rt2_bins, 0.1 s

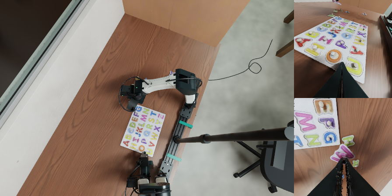R 348 -129 88, 16 5 -99, 99 3 16, 8. L 155 165 19, 34 -81 -47, -89 -44 13, 0. Camera 166 119 1115, 11 -27 -96, -92 -39 0

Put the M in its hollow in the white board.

0 122 135 127 127 129 141 255 128 128 128 128 128 128 255
